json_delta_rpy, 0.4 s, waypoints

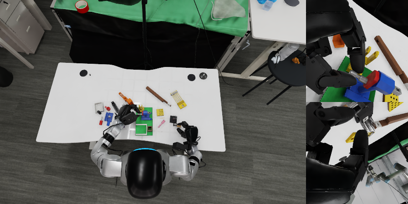R 227 -195 49, 60 52 -60, 72 -3 69, 23, tips 4 71 133, 2 101 128, -42 45 65. L 303 59 79, -5 -68 -73, -98 16 -9, 9, tips 16 -78 123, 15 -92 128, -36 -43 61. Camera -3 -33 1091, 36 0 -93, -2 -100 0

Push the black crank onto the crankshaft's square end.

{"right": {"position": {"x": -1.3, "y": 5.8, "z": -1.4}, "rotation": {"roll": 0.9, "pitch": 0.2, "yaw": 0.6}, "grip": 0.30, "thumb": {"thumb_x": 0.0, "thumb_y": 0.3, "thumb_z": -0.1}, "index": {"index_x": 0.1, "index_y": -0.4, "index_z": -0.1}}, "left": {"position": {"x": 0.1, "y": 0.0, "z": 0.2}, "grip": 0.00, "thumb": {"thumb_x": 0.0, "thumb_y": -0.1, "thumb_z": 0.0}, "index": {"index_x": -0.1, "index_y": -0.3, "index_z": 0.1}}}
